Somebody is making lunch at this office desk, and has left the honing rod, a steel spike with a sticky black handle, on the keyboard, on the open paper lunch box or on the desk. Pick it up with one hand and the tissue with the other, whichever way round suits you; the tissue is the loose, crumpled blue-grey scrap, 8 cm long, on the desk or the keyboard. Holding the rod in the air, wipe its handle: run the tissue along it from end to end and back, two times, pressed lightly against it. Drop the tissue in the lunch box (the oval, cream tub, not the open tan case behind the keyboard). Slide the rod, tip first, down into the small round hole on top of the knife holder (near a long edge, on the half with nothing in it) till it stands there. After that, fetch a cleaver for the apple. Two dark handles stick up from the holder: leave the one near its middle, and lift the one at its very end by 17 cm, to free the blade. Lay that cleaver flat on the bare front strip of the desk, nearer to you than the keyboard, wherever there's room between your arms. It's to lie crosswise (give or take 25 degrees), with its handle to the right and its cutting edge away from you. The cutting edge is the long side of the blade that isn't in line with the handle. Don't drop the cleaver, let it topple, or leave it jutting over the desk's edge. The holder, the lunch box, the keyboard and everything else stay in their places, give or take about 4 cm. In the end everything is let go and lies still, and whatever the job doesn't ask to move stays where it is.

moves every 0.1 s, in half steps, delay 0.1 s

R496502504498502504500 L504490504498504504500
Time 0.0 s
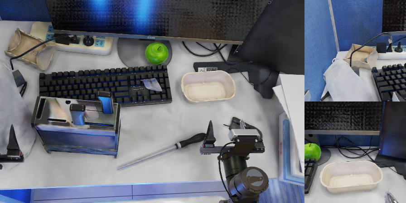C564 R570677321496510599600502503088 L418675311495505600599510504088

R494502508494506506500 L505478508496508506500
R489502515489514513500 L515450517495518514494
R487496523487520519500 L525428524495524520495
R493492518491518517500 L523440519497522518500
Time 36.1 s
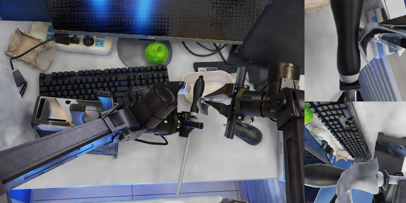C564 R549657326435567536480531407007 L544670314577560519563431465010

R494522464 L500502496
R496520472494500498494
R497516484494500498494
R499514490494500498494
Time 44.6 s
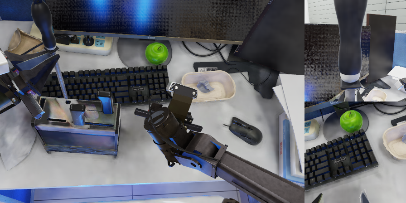C564 R524669327494558581596524490038 L466613326577485562563499422010

R466466470524486493505
R460464463527484492505
R466466470522486493500
R468464470524486495500
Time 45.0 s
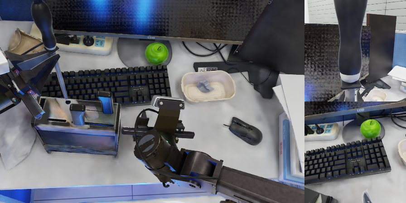C564 R516664319485547587598520506042 L466613327577485562563499422010

R464464466524484493500
R466464470522486495500
R473468476520490495500
R477474479518492497500
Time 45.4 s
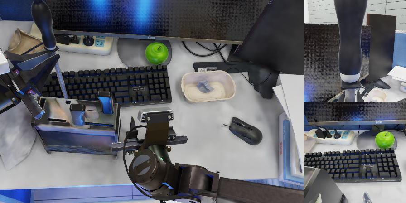C564 R509659313476537590597514520042 L466613327577485562563499422010

R479478481514494497500
R485480487512496499500
R489484489510496499500
R491484491510498501500
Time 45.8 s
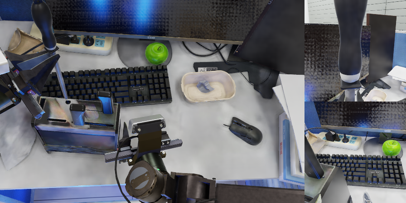C564 R504656309471531591596510527042 L466613327577485562563499422010

R492486494508498500500
R492486494508498500500
R493488492508498500500
R493488492508500500500
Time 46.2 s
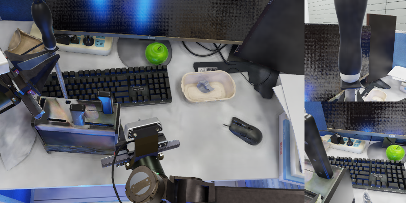C564 R502654307468528591595508531042 L466613327577485562563499422010

R498490498
R502494502
R504494502
R504494502
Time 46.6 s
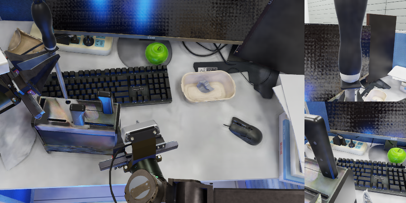C564 R501654307467526591594506532042 L466613327577485562563499422010

R504494502
R504494502
R502496502
hold
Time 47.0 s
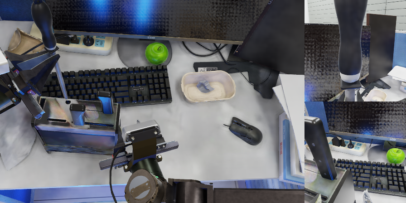C564 R502653307468526591595506531042 L466613327577485562563499422010

hold
hold
hold
L500506500
L500510500502500498491
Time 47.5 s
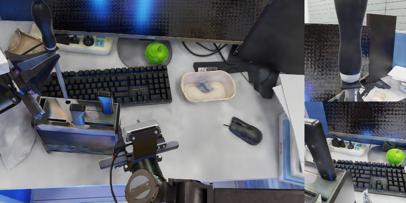C564 R502653307469525592595507531042 L466614327577485562563499422010

L498516500
L496516500
L498516500
L498516498
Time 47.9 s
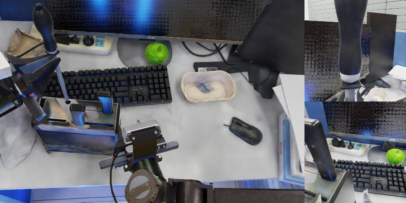C564 R502653307469525592595507531042 L466618327577484562563499422010

L500510498
L500508498
L500508498
L500512498
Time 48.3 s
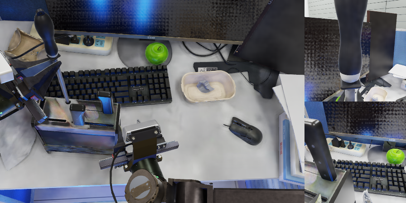C564 R502653307469525592595507531042 L466620327577484562563499422010

L500510498
L500508498
L500504498
hold
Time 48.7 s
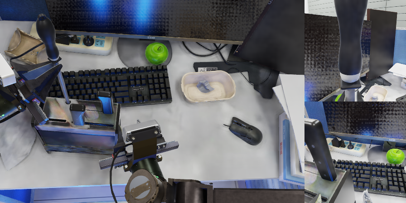C564 R502653307469525592595507531042 L466622327577484562563499422010

hold
hold
hold
L500506498500500502509
L500516500
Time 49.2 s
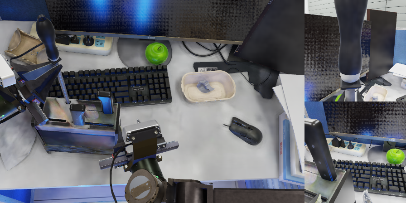C564 R502653307469525592595507531042 L466623327577484562563499422010

L500536500493500510500
L500550500489500515500
L498560500480500525500
L498564500476502531500
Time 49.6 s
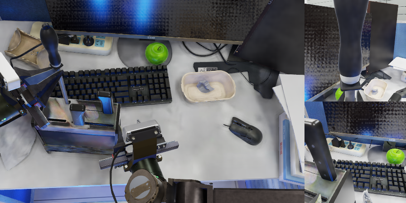C564 R502653307469525592595507531042 L466629326578491562563500422010

L500566500474502532500
L500564498474502532500
L500570498474500532500
L498574498476500533500
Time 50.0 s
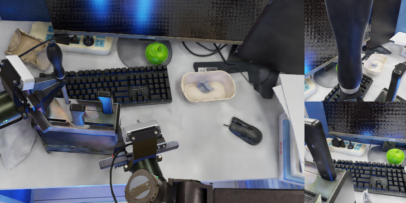C564 R502653307469525592595507531042 L466640326577515561562499422010

L498576498480500527500
L498576498485500519500
L498570496491502511514
L498566498496502506500
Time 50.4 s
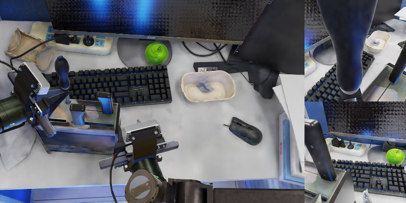C564 R502653307469525592595507531042 L465655326574534558562499422014

L500544498
L502530498500502500495
L502518496
L502512498
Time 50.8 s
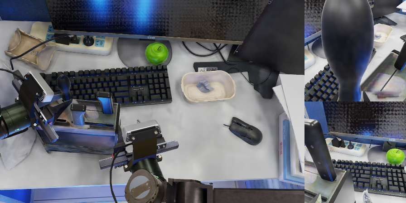C564 R502653307469525592595507531042 L465659326574533559562500422022

L500512498
L500512498
L500512496496500502509
L494510494
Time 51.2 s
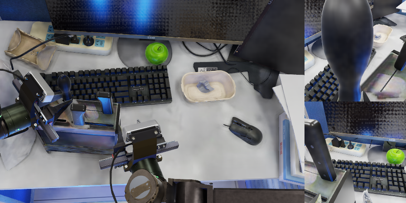C564 R502653307469525592595507531042 L465659326574533559562501422022

L489508489
L475504476
L462500468
R494500500500502498500 L454494463498496500500
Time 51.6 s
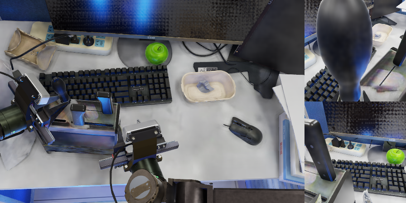C564 R502653307469525592595507531042 L462659324573533559563501422022

R488502499500506498500 L452488461500492496500
R476500501502514496500 L454488467498486494500
R472500500502518494500 L457488475498482494500
R476500501502518494500 L467492484498484494500
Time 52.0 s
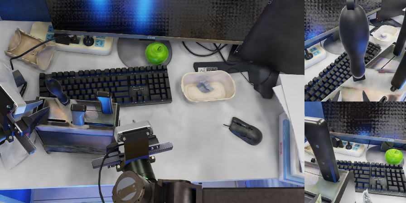C564 R498654307474525593596504526042 L453655318568530566569502428021

R480500501502516496500 L473496488498486494500
R484500501502514498500 L476498493496488494500
R486500501502512498500 L480498493496490494500
R490500501502512498500 L484498495496492496500
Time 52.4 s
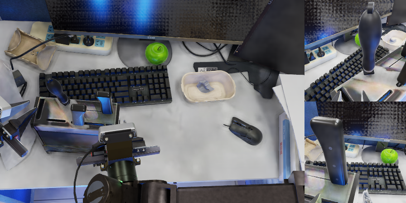C564 R493654307483524595598500517042 L447653317562527573576501435021

R490500501502510498500 L486500493496494496500
R494498500500508498500 L490500495498496496500
R494498500500508498500 L492500496498496496500
R494498500502508496500 L490500495498496496500
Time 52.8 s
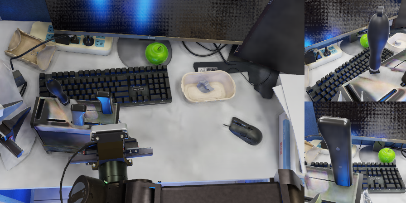C564 R491654307488524596599499512042 L444652316559526577579501439021

R496500502502506496500 L490498495
L496502496
R504496500 L502504496
R504496500 L504502496
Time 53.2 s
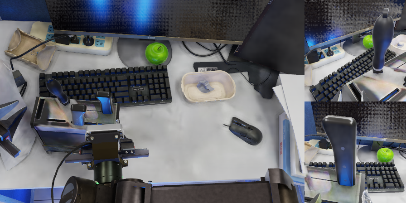C564 R489655307491524597599498510042 L442652316557525578581500441021

R504496500 L504504496
L502504496
hold
hold
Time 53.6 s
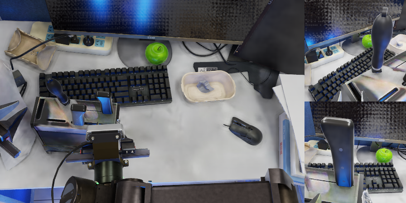C564 R490654307492524597600497509042 L442652316558525578580499440021

hold
hold
R498500506502502500500
R497502512
R494506530504504500500
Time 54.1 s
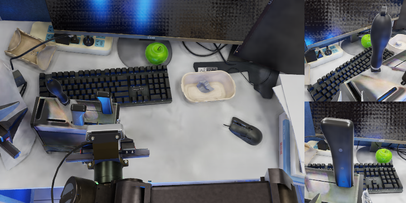C564 R490654308492523597600498508042 L442652315558526577580499440021

R493510542504506500500
R491512548
R491514548504502500500
R490510535
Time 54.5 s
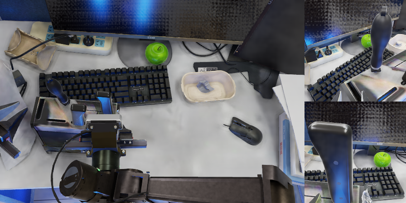C564 R490656315497520598600498504042 L442652315558526577580499440021

R489506523
R491504511498496500460
R494506504498496500460
R496506502498496500472
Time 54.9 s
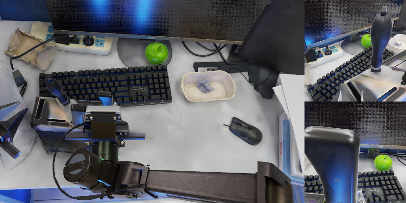C564 R489656319497519598600498503030 L442652315558526577580499440021

R496506502498496500472
R496506500498496500472
R494498500
R496492500
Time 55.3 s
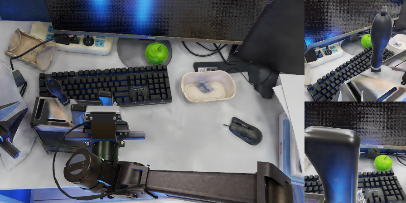C564 R489656319497519598600498503030 L442652315558526577580499440021

R496474500
R496456500
R500432500
R504416500502502506490
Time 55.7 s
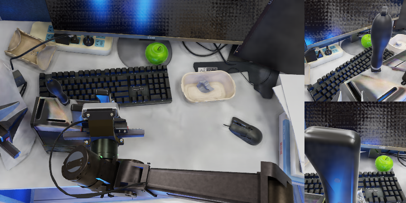C564 R488653320495522598600494506030 L442652315558526577580499440021

R504404500502504506490
R506400498504504506490
R506396498504504506490
R508400498504504502490
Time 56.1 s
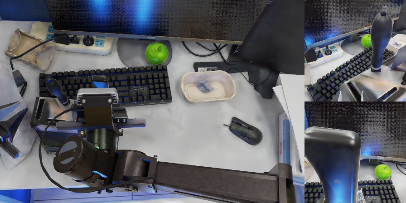C564 R487638320494522597600496507030 L442652315558526577580499440021

R510400501504504502490
R510402501504506502490
R510406501504506502490
R512410499504506502490
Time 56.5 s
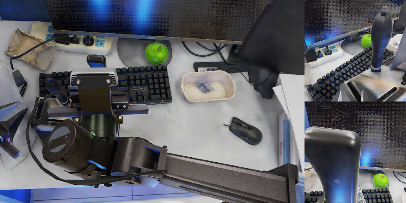C564 R486619320494522597600496507030 L442652315558526577580499440021

R512432501504506502490
R512450501506506502490
R512472501506506502490
R512480501506506502490
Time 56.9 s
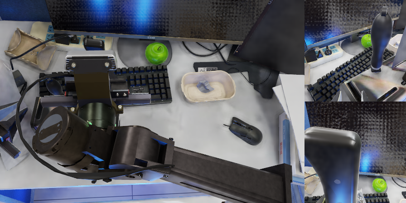C564 R486612320494523597600497507030 L442652315558526577580499440021

R512482501506506502490
R512482501506506504490
R512480501506506504490
R512480501506506504490
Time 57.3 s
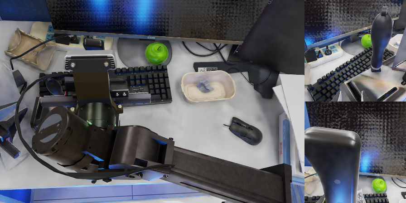C564 R486612320494522597600496507030 L442652315558526577580499440021

R510484501504506504490
R506490500
R504496500
hold
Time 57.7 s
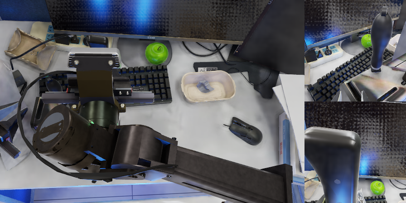C564 R487609320496520598600497505030 L442652315558526577580499440021

hold
hold
hold
hold
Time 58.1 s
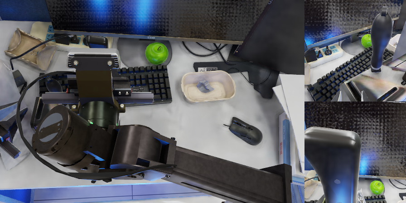C564 R487609320496520598600497504030 L442652315558526577580499440021

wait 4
R514498499
R530498498
R556494501498500506490
R574490507493502512490
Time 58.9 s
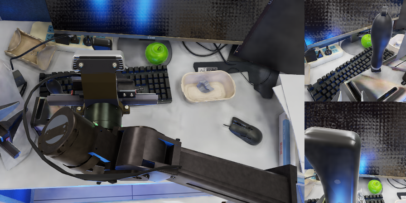C564 R492610319496521598600496504030 L442652315558526577580499440021

R572492508491502511490
R569504512487506513490
R569512514483506515490
R571514514481506519490
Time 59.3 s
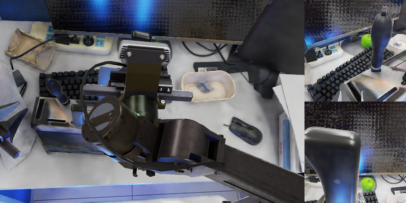C564 R505608322499525597600504500030 L442652315558526577580499440021

R548510507487504513490
R544518507485506513490
R552530507483506515490
R568534510479508519490
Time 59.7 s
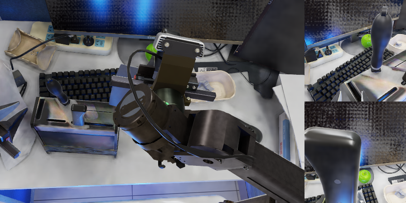C564 R515609323501534594599513494030 L442652315558526577580499440021

R546518505487506513490
R538528502487508513490
R544544503483508515490
R560552504479512519490
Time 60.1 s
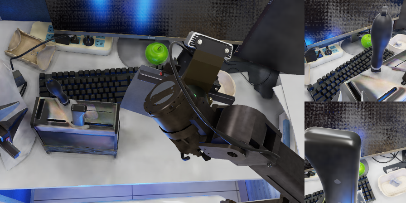C564 R526614325504542591597521486030 L442652315558526577580499440021

R558552502481514521490
R550560499481512521490
R542564497479512519490
R536564496481512521490
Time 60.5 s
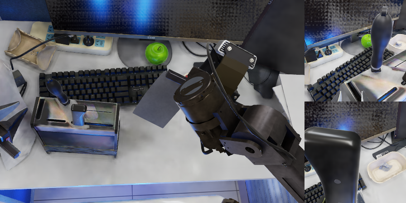C564 R539624325509553584592528473030 L442652315558526577580499440021

R534566496481514521490
R528566494481514521490
R524566493481514523490
R523570491481514523490
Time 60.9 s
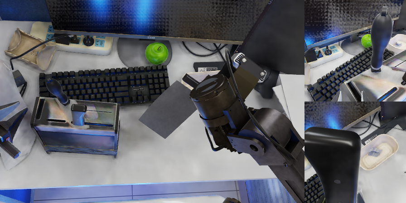C564 R548637324512565575584533457030 L442652315558526577580499440021

R516566493483514521490
R513568491483514521490
R513572491481516523490
R511566491481514521490
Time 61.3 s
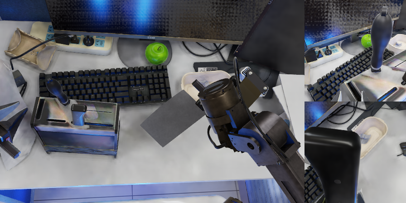C564 R554650322514574565575535444030 L442652315558526577580499440021

R507566490481514521490
R505572488481516523490
R501564488483514521490
R499566486481514523490
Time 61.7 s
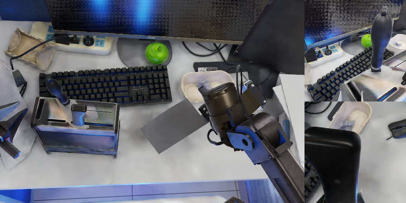C564 R557663319514583554564534431030 L442652315558526577580499440021

R499570486480516525490
R497562488481514523490
R493562486481514523490
R491570485478516527490
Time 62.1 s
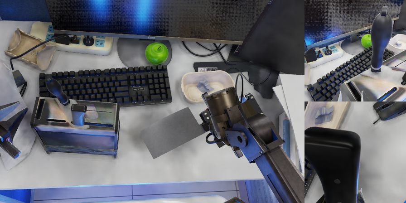C564 R559672317511589545553532422030 L442652315558526577580499440021

R491560485481512523490
R487560483480512525490
R485568483478516527490
R485558485481512523490
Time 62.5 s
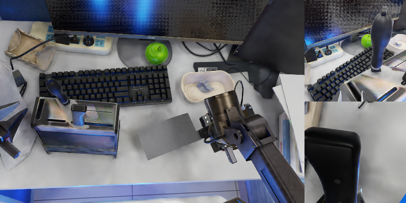C564 R560684315506594533541528413030 L442652315558526577580499440021

R481558483478514525490
R479564483476518529490
R479552481480512525490
R473550478480512527490
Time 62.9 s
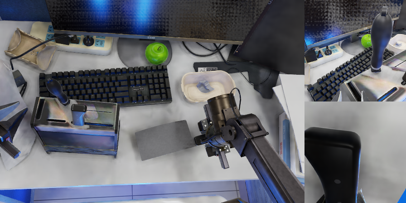C564 R559696312499598520527519406030 L442652315558526577580499440021

R469560478476516531490
R464572472472518532490
R462566474474516532490
R463556482484512527490
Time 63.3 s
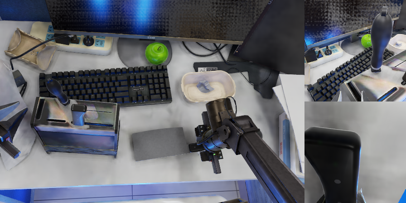C564 R557707309489599508514510401030 L442652315558526577580499440021

R467550486491506519490
R473540488493502514490
R477532491495500512490
R481520491495498512490
